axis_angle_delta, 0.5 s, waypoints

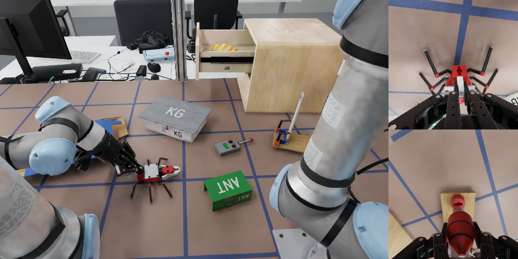R 415 -536 146, 13 29 -95, -92 38 -1, 45. L 317 143 65, 7 -53 -84, 100 10 2, 11. Camera -168 -14 644, 76 -4 -65, -5 -100 -1

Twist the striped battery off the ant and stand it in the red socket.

right position: 0.5 1.2 -2.9; rotation: -0.28 0.50 -0.82 0.2; gripper: 0.5
left position: -0.4 0.0 -0.5; rotation: 0.10 0.99 0.03 0.6; gripper: 2.4
